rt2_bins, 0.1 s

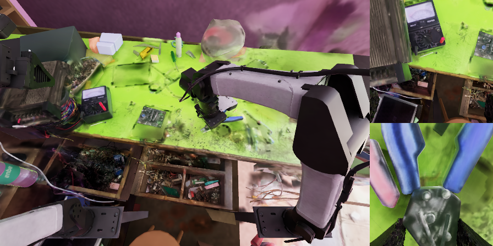R 328 -92 40, 11 -24 -96, -85 -53 3, 47. L 271 353 304, 47 -1 -88, 0 -100 1, 94. Camera 30 16 544, 50 -1 -87, 0 -100 1

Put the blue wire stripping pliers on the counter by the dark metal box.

0 128 128 126 128 128 128 168 128 128 128 128 128 128 0
